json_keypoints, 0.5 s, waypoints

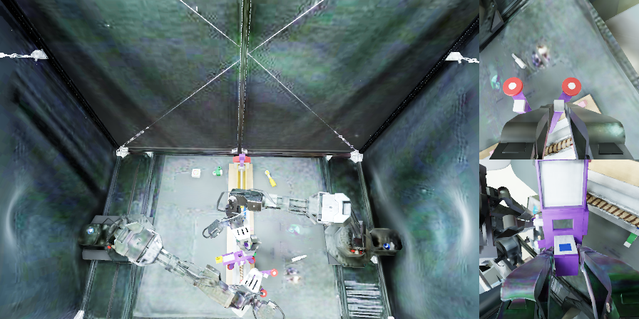R -58 -23 212, -68 -19 -71, 68 18 -71, 22. L -186 -72 159, 11 -49 -86, -82 45 -36, 12. Camera -208 17 1216, 45 -1 -89, 2 -100 2
{"right": {"points": [23.9, -0.4, 297.0, -72.0, -27.2, 226.8, -43.3, -19.6, 197.2]}, "left": {"points": [-199.5, -12.5, 262.4, -199.0, -64.5, 153.1, -173.2, -78.7, 164.5]}}

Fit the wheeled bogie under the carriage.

{"right": {"points": [24.0, -0.8, 296.8, -64.5, -25.6, 219.0, -50.8, -22.0, 204.9]}, "left": {"points": [-201.1, 7.9, 293.0, -187.4, -44.7, 185.6, -172.3, -54.5, 194.2]}}
